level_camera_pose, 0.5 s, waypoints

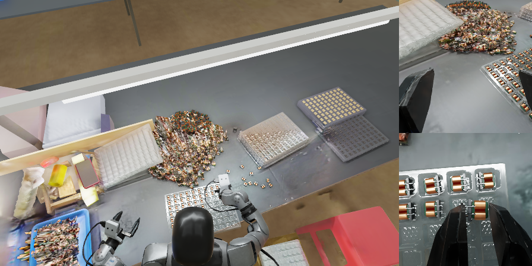R 108 1093 410, -7 85 53, 99 -1 15, 20. L -298 952 243, 34 25 91, 94 -9 -33, 80. Camera 1133, -1 82 57, 100 1 0
R527773353493585553599499515020 L426738311534525591594491467080

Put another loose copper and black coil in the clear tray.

R524775353488584553597500523000
